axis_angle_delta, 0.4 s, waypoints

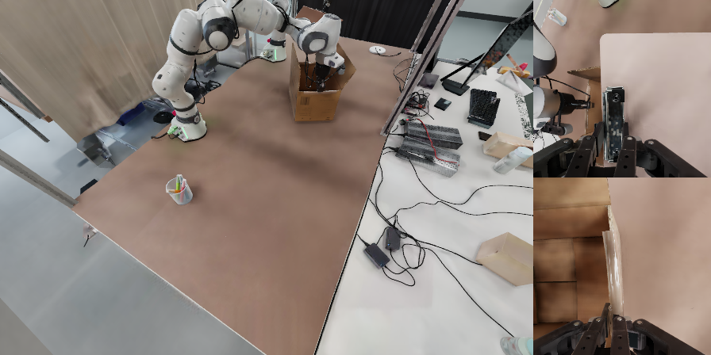R 577 -106 187, 2 0 -100, 51 -86 1, 8. L 455 163 474, -2 -51 -86, -48 76 -44, 26. Camera 860 -1149 854, -30 51 -81, 87 49 -2

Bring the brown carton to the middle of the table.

right position: -0.2 0.3 -1.1; rotation: -0.20 0.51 0.83 1.2; gripper: 0.0
left position: 0.0 0.0 0.0; rotation: -0.05 0.46 0.88 0.2; gripper: 0.0
